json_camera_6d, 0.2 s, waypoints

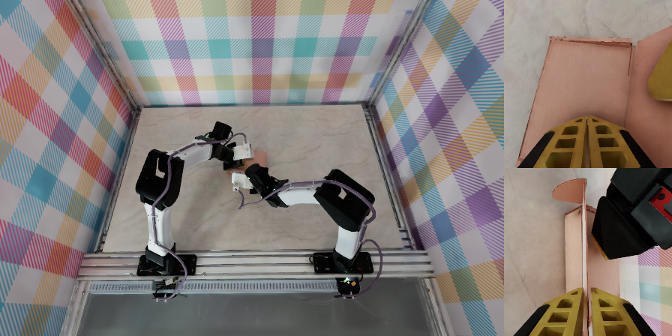R 1 20 1026, -30 -33 90, 7 -94 -33, 5. L -39 -25 1066, 57 24 78, 8 94 -34, 0. Camera 963, -1 -50 -86
{"right": {"position": [0.001, 0.020, 1.026], "rotation": [-0.952, 0.038, -0.302, 0.066, -0.943, -0.327], "gripper": 0.005}, "left": {"position": [-0.039, -0.025, 1.066], "rotation": [0.817, -0.256, -0.516, 0.077, 0.936, -0.343], "gripper": 0.000}}

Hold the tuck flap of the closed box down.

{"right": {"position": [0.001, 0.022, 1.029], "rotation": [-0.951, 0.036, -0.306, 0.068, -0.943, -0.325], "gripper": 0.000}, "left": {"position": [-0.037, -0.045, 1.053], "rotation": [0.802, -0.228, -0.552, 0.079, 0.957, -0.281], "gripper": 0.000}}
